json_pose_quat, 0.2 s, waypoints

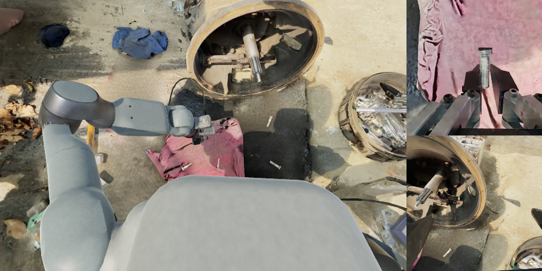R 426 -452 537, 76 32 -57, 39 -92 1, 101. L 347 50 41, 4 -26 -97, -98 -21 2, 12. Camera 95 33 1187, 22 1 -97, 5 -100 0
{"right": {"position": [0.426, -0.452, 0.537], "rotation": [0.088, -0.867, -0.181, -0.456], "gripper": 0.101}, "left": {"position": [0.347, 0.050, 0.041], "rotation": [0.089, 0.771, -0.624, 0.095], "gripper": 0.012}}

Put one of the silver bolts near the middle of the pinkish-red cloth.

{"left": {"position": [0.355, 0.054, 0.041], "rotation": [0.082, 0.769, -0.626, 0.096], "gripper": 0.000}}
